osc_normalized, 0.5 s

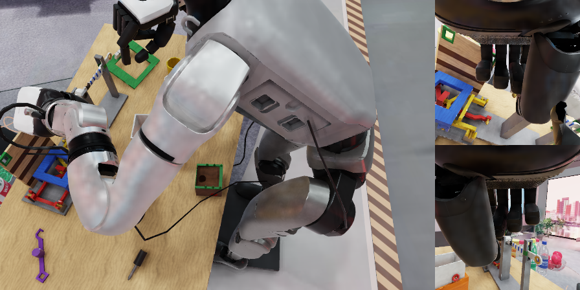R 226 -126 342, 26 47 -84, 45 71 54, 22, tips 6 98 210, -10 164 199, -14 79 131, -32 79 122, -51 87 115. L 340 -2 302, -14 -80 -58, -98 17 1, 6, tips -58 -109 196, -69 -153 184, -50 -79 119, -66 -78 108, -83 -83 96. Camera -54 359 879, 8 -48 -87, -99 -17 0

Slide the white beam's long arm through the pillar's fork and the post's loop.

[0.000, 0.000, 0.000, 0.000, 0.000, 0.000, 0.45, 0.000, 0.000, 0.000, 0.000, 0.000, 0.000, 0.000, 0.000, 0.000, 0.000, 0.000, 0.000, 0.000, 0.000, 0.000, 0.004, -0.001, 0.005, 0.009, -0.007, -0.005, 1.00, 0.000, 0.000, 0.000, 0.000, 0.000, 0.000, 0.000, 0.000, 0.000, 0.000, 0.000, 0.000, 0.000, 0.000, 0.000]
